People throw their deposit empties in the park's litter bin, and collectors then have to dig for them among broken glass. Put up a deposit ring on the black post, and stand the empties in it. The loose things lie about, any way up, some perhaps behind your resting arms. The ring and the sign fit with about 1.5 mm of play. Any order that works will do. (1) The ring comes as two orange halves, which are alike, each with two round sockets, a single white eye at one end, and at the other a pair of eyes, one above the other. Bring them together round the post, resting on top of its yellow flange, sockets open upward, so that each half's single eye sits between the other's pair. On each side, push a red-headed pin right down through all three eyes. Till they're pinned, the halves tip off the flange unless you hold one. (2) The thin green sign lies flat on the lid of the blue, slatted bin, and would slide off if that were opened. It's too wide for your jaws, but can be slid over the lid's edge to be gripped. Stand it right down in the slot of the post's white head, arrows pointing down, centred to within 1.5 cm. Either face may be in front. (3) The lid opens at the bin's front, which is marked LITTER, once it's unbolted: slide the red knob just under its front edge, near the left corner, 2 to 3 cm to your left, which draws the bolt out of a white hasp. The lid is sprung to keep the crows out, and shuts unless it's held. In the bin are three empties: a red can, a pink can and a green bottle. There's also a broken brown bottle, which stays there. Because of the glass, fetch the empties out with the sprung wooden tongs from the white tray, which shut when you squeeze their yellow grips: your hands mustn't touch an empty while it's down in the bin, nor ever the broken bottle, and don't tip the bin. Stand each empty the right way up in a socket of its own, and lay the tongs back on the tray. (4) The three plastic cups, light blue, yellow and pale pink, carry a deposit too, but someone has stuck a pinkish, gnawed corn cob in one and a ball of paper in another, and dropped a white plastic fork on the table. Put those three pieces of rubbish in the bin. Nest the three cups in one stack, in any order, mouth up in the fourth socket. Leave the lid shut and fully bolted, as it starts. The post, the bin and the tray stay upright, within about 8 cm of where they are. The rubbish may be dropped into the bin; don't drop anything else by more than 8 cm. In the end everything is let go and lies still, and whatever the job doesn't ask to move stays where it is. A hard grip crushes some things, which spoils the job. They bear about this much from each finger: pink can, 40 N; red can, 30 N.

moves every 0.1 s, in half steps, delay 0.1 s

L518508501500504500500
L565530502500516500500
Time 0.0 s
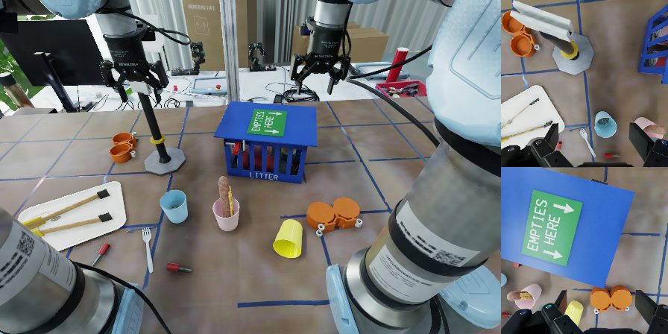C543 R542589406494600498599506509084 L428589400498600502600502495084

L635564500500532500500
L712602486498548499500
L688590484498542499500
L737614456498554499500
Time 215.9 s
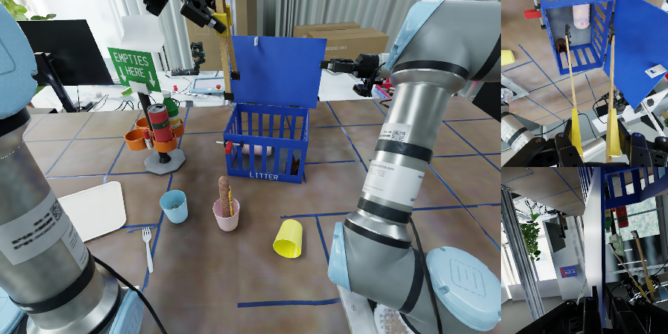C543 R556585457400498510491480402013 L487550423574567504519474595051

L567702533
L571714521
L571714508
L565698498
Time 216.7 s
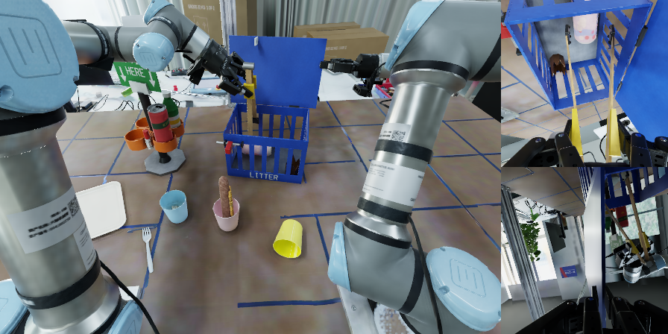C543 R556585457400498510491480402013 L502594427574567504519474595051

L506530497
L503518499
L500514500
L500510500
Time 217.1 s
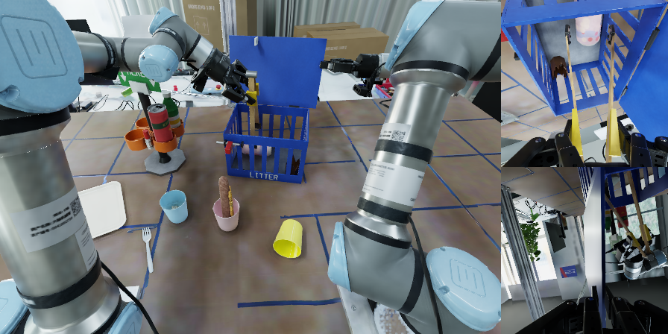C543 R556585457400498510491480402013 L504598426574567504519474595051

L500506500
hold
hold
hold
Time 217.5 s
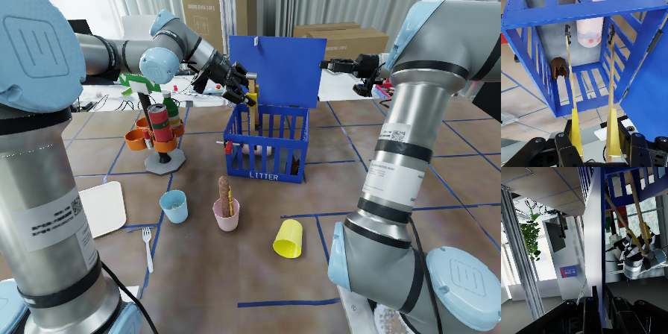C543 R556585457400498510491480402013 L504599426574567503519475595051

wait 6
L499508502
L498518503502500497500
L497528505
L498538508
L499534506
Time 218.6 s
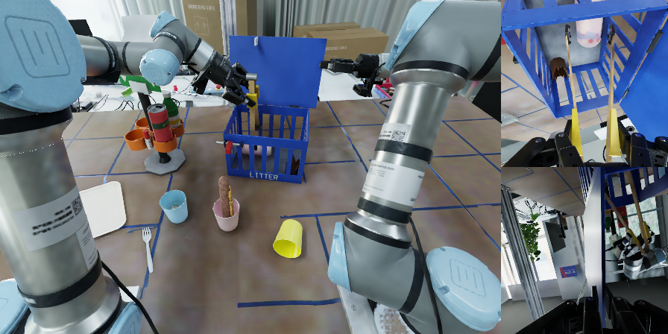C543 R556585457400498510491480402013 L504600426575567504519474595051

L499534506
L499534506
L499532506
L499532506
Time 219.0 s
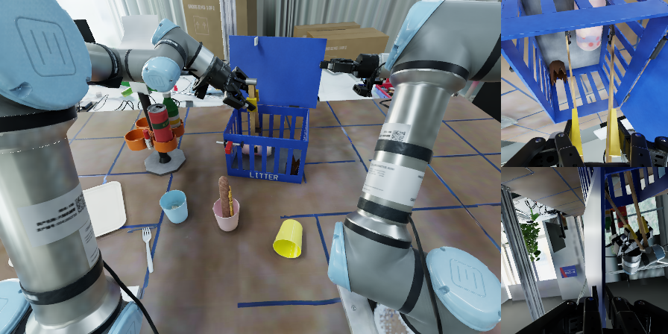C543 R556585457400498510491480402013 L504604427575566504518474595051

L501530507
L501528507
L499526506
L499524506
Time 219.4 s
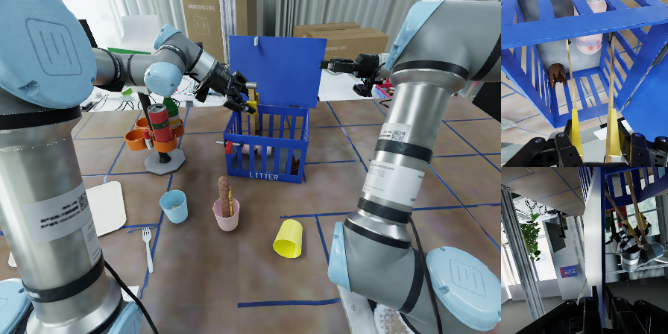C543 R556585457400498510491480402013 L504607428575566504518474595051

L500522504
L500522504
L500520504
L500520504
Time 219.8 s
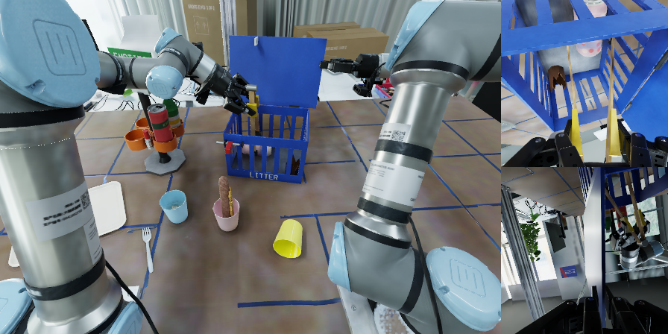C543 R556585457400498510491480402013 L504609429575566504518474595051

L498518503
L499516502
L499514502
L499514502
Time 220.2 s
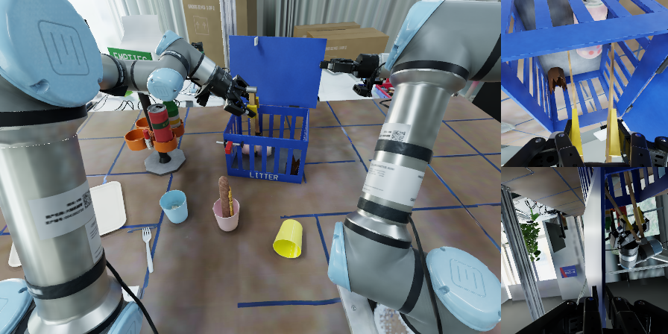C543 R556585457400498510491480402013 L504611429575566504518474595051

L499514502
L499514502
L499514502
L499512502
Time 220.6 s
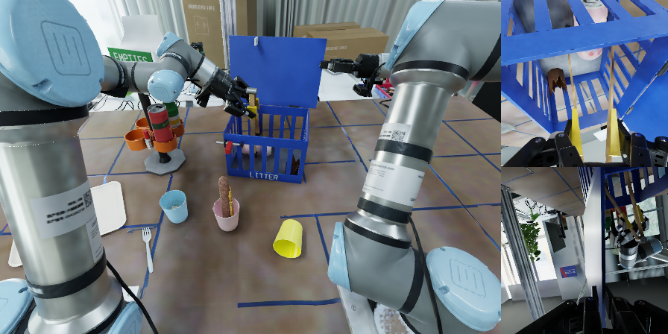C543 R556585457400498510491480402013 L504612429575566504518474595051

L499512502
L499512502
L498514503
L498514503
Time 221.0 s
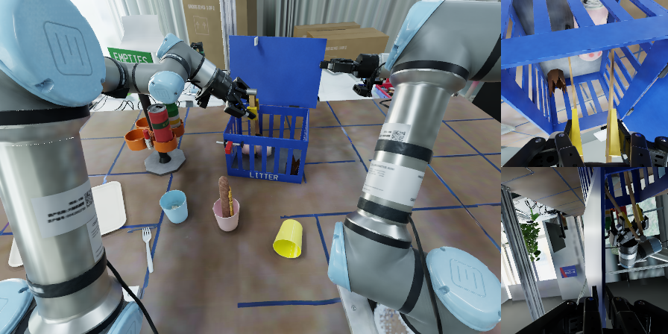C543 R556585457400498510491480402013 L504613429575566504518474595051

L499512502
L499510502498500499460
L499508502498500499460
L500506500500500500460
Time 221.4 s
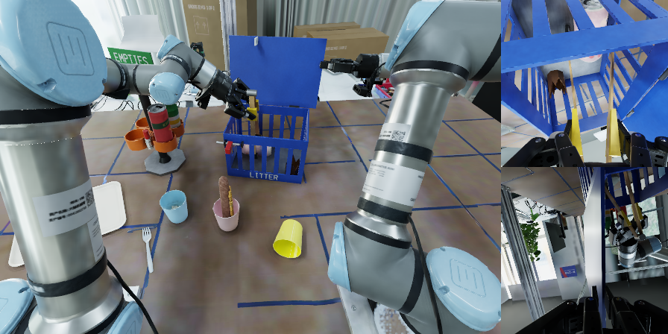C543 R556585457400498510491480402013 L504614430575566504518474595051

L500506500
L500504500500500500460
L500504500500500500460
L500502500500500500460
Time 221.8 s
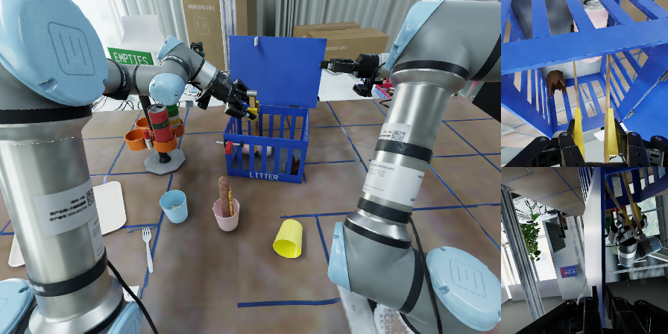C543 R556585457400498510491480402013 L504614430575566504518474595045

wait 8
L500480500
L500460500
L500432500
L500406500
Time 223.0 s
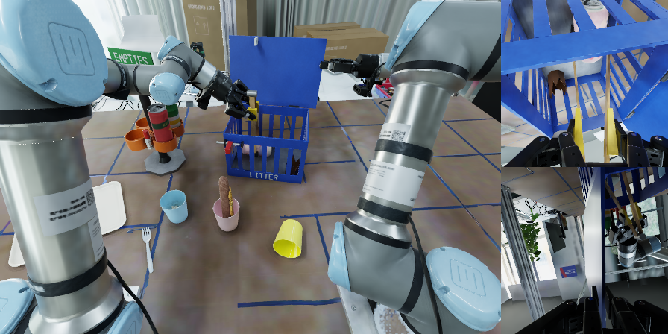C543 R556585457400498510491480402013 L504613430575566503518474595045

L502372497
L505346496
L507322492
L507356492
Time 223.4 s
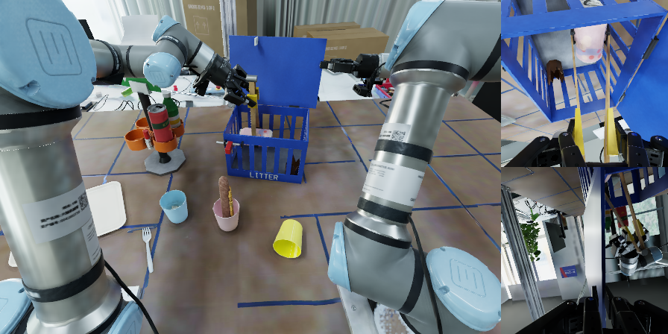C543 R556585457400498510491480402013 L504600430575566503518474595045

L508348491
L505340491497496501490
L504324493493492501490
L503358495493492501490
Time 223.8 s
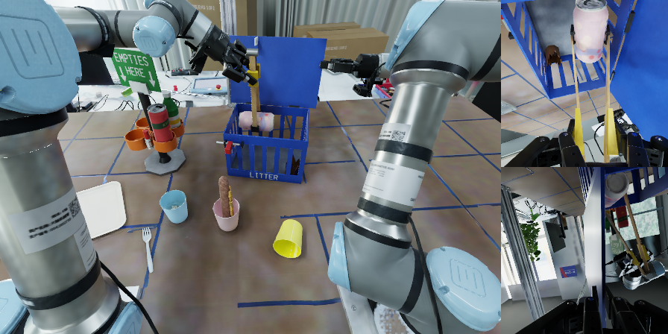C543 R556585457400498510491480402013 L504582429575566504518475595045

L497388498484482500490
L492418502474472501490
L487444507465464501490
L483458509460456503490
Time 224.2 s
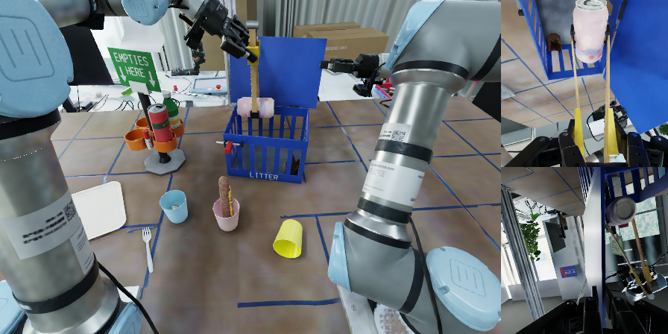C543 R556585457400498510491480402013 L504567429575567504511481598045

L480468512457454503490
L480474512455452502490
L479476513455450502490
L479478513453450501490
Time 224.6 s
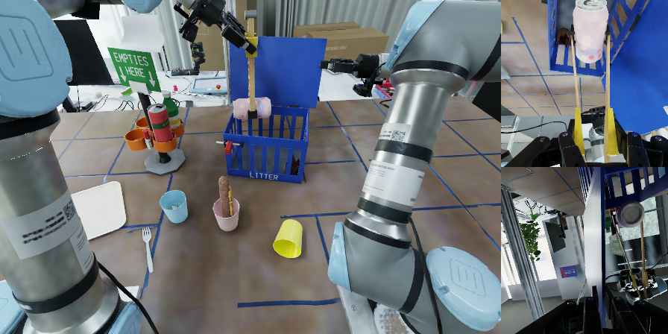C543 R556585457400498510491480402013 L502563430573568506493499600045

L479478513452450503490
L479478513452450503490
L479480513452450503490
L478482515452450503490
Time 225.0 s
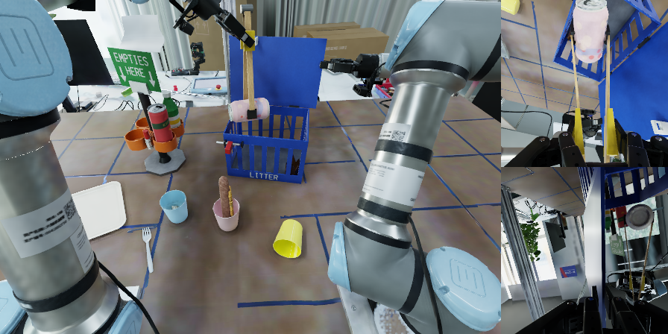C543 R556585457400498510491480402013 L500561432571570507472518594045

L478482515452450503490
L478482515452450503490
L479484513452450503490
L479484513453452501490
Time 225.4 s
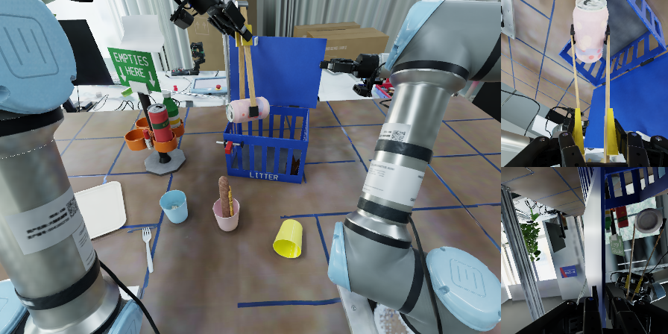C543 R556585457400498510491480402013 L497559433568573507454536581045

L482486513460458503490
L484488512465464501490
L489490508476474502490
L493494505486484501490
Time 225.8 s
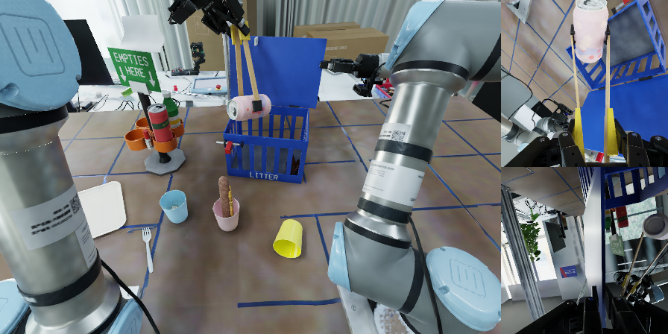C543 R556585457400498510491480402013 L495557435566575506440548564045

L496496503493490501490
L497498501496496500490
L499498502
L492500507496496500490
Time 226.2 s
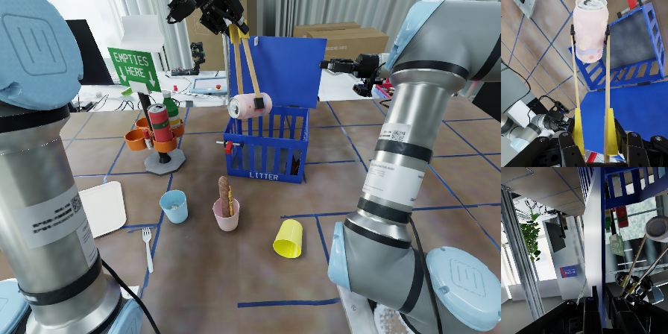C543 R556585457400498510491480402013 L494557435566575506437551558045

L472508526488488500490
L440522554478474502490
L400538584465458501490
L356554614451440502490
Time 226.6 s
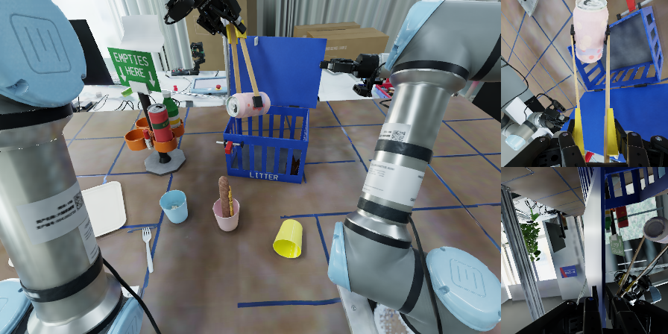C543 R556585457400498510491480402013 L491558438565576506434553553045

L312570635436424501490
L343560609447436500490
L309570616438426500490
L276582618430416498490
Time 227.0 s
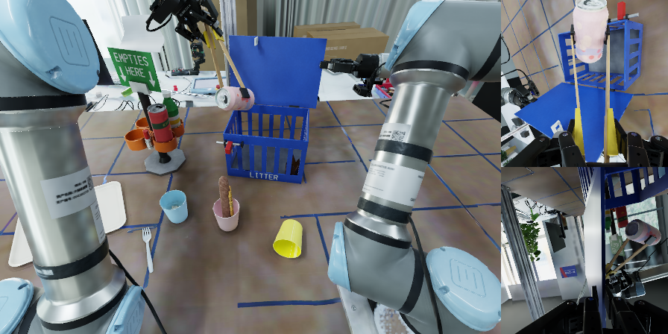C543 R556585457400498510491480402013 L472565452563577506423561520045

L315568594444432498490
L276582597433420497490
L243594590425410495490
L289578570438428495490
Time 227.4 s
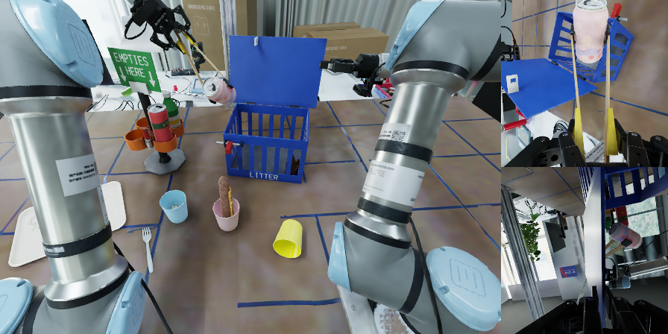C543 R556585457400498510491480402013 L448574465562578505424562479045

L256590563429418495490
L234600550424410492490
L285580536439428494490
L262590525431420491490
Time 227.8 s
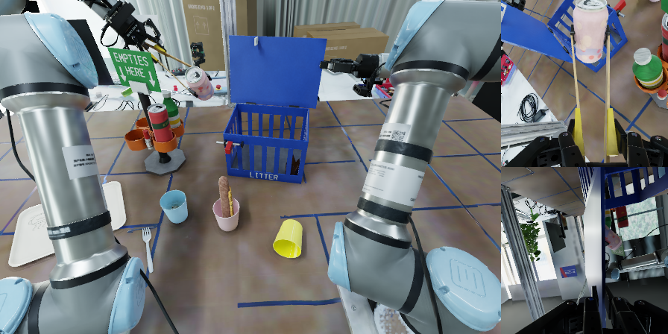C543 R556585457400498510491480402013 L419585473562578503440550438045

L253592511430418490490
L303574504445436492490
L295578493440434492490
L303576484443436491490
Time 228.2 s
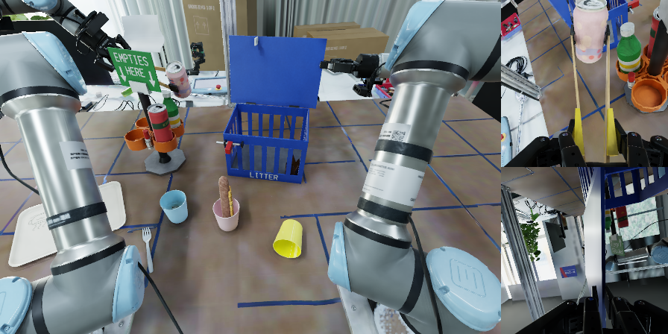C543 R556585457400498510491480402013 L391595475564577503467531411045

L307574477443436491490
L328568475450442491490
L369552477461456492490
L413536483475472495490
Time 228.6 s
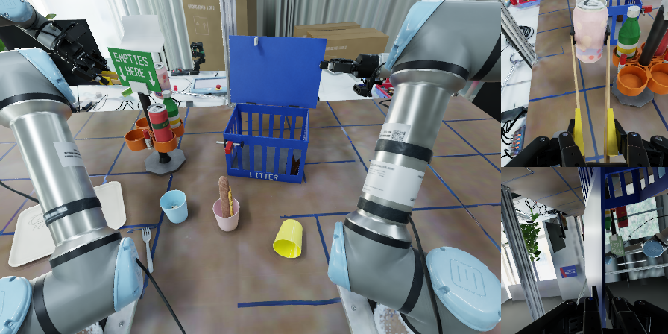C543 R556585457400498510491480402013 L369603473566575502492510401045

L450520491486484497490
L473512494492492498490
L488506498
L494504499
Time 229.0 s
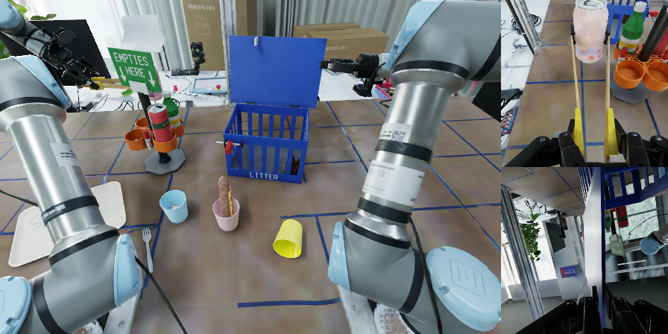C543 R556585457400498510491480402013 L361607472567574502501502400045

hold
hold
L497500496
L492502482
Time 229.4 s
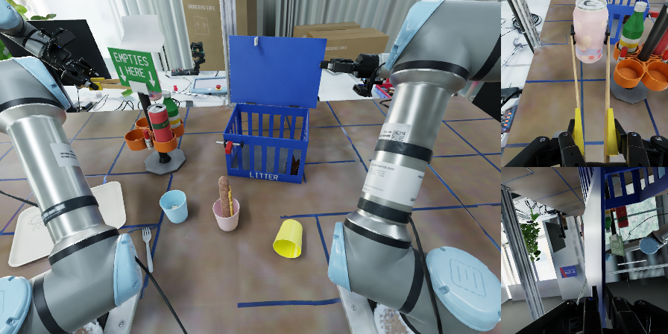C543 R556585457400498510491480402013 L360607472568574502502501400045

L486502460
L480504434
L478506408
L481512386
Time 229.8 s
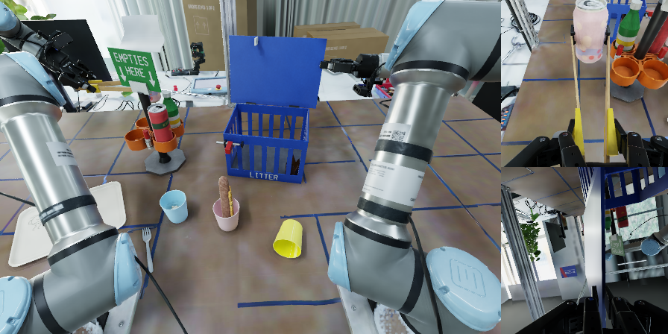C543 R556585457400498510491480402013 L358608468568573502502500400045

L489518372
L496522367
L505522377
L507518401
